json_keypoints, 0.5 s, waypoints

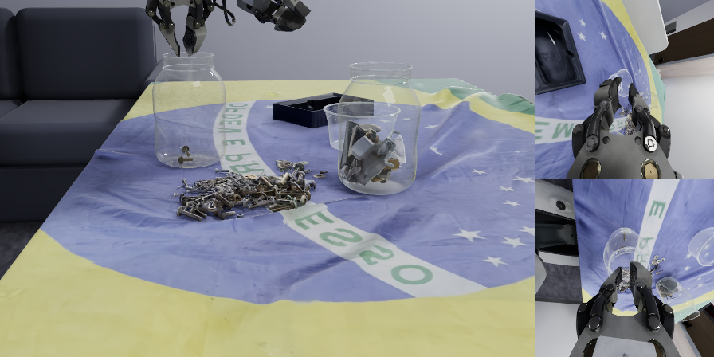R 321 188 166, 2 15 -99, 97 25 6, 13. L 518 398 202, 85 -27 -45, 22 -60 77, 11. Camera 371 -774 266, 7 95 -29, 100 -7 0
{"right": {"points": [318.7, 169.9, 284.5, 305.7, 183.8, 164.9, 337.2, 192.1, 166.8]}, "left": {"points": [415.8, 430.2, 256.1, 521.1, 388.1, 214.0, 514.2, 406.9, 189.7]}}

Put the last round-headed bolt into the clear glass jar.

{"right": {"points": [323.0, 146.8, 307.0, 310.1, 161.6, 187.5, 341.7, 167.4, 189.1]}, "left": {"points": [415.5, 430.2, 255.8, 520.8, 388.1, 213.6, 514.0, 406.8, 189.5]}}
